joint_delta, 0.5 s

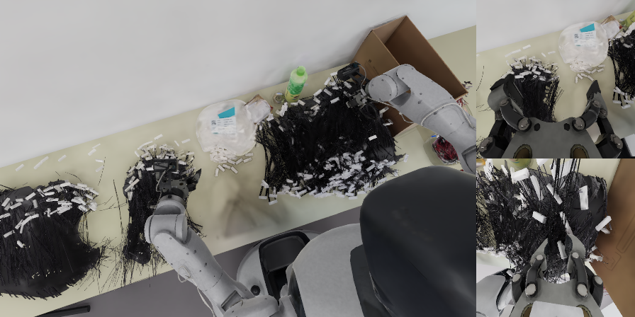R joints -12 -34 15 -83 -12 15 72, 514 -332 174, 25 5 -97, 21 -98 1, 30. L joints 84 -85 -116 -116 62 -35 -69, 454 335 208, 77 -24 -60, -29 -96 2, 121. Camera 186 221 1156, 25 -8 -96, -31 -95 0

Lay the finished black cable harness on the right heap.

R495499496504498499491470
